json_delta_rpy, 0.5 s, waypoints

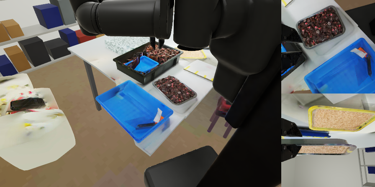R 562 -436 132, 97 -4 -24, 24 -7 97, 16. L 350 146 314, -2 -6 -100, 21 98 -6, 21. Camera -314 452 657, 70 -23 -67, -32 -95 0

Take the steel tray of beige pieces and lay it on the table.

{"right": {"position": {"x": -54.9, "y": -116.2, "z": -52.8}, "rotation": {"roll": -2.7, "pitch": 3.2, "yaw": -17.1}, "grip": 0.00}, "left": {"position": {"x": -0.3, "y": -0.2, "z": -0.1}, "grip": 0.20}}
